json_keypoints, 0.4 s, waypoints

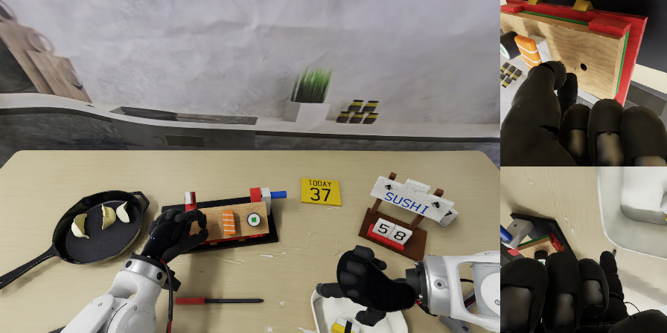R 340 -183 83, -4 11 -99, -57 -82 -7, 58, tips -60 -126 189, -41 -200 192, -26 -129 97, -21 -133 86, 2 -125 79. L 486 87 91, 36 -83 -43, 93 35 12, 0, tips -21 144 195, -7 145 184, -20 121 110, -9 124 99, 0 121 84. Camera 163 -12 615, 70 1 -72, 0 -100 -1
{"right": {"points": [344.9, -196.4, 201.7, 362.0, -151.3, 85.2, 317.7, -214.9, 79.9], "thumb": [-60.2, -126.2, 188.6], "index": [-40.6, -199.5, 191.7], "middle": [-25.6, -129.2, 97.4], "ring": [-20.9, -133.4, 86.3], "little": [2.0, -124.8, 79.2]}, "left": {"points": [442.3, 185.7, 143.3, 495.1, 90.1, 92.6, 476.5, 83.2, 90.3], "thumb": [-21.3, 144.3, 195.3], "index": [-7.0, 145.0, 183.6], "middle": [-20.3, 121.2, 109.5], "ring": [-8.7, 123.5, 98.9], "little": [-0.5, 121.5, 84.2]}}

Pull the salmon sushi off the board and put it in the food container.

{"right": {"points": [370.9, -153.5, 205.8, 408.7, -94.0, 100.8, 351.7, -146.8, 80.9], "thumb": [-60.0, -126.4, 188.7], "index": [-40.4, -199.3, 191.7]}, "left": {"points": [442.2, 185.7, 143.2, 495.0, 90.0, 92.5, 476.4, 83.1, 90.2], "index": [-7.3, 145.7, 184.2]}}
